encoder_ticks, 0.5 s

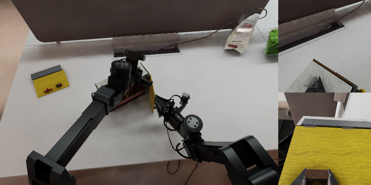R joints 18 126 54 73 -15 90, 502 -88 114, 84 55 0, -1 1 -100, 26. L joints -27 141 128 -12 -2 2, 614 -23 170, 79 -42 -45, -47 -88 -1, 0. Camera 164 0 748, 51 -3 -86, -6 -100 0
2254,3476,2662,2879,1879,3074,26,1745,3649,3504,1908,2031,2075,0

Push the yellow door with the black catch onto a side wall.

2254,3482,2674,2874,1873,3074,14,1745,3659,3514,1878,2031,2073,0
